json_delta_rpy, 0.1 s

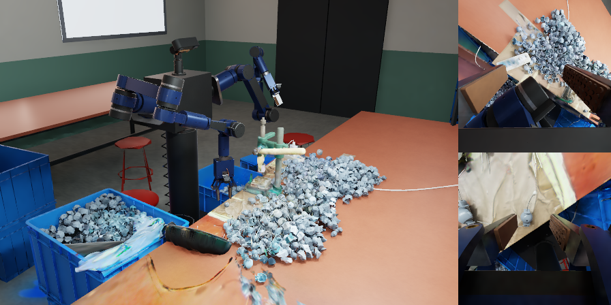R 311 -147 57, 0 -1 -100, -59 -81 0, 49. L 231 526 335, 52 1 -86, 54 -78 32, 75. Camera 1238 -1480 860, -53 78 -34, 83 56 0

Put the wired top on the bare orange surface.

{"right": {"position": {"x": 2.8, "y": 4.4, "z": -8.2}, "rotation": {"roll": 0.0, "pitch": 0.0, "yaw": -0.3}, "grip": 0.56}}
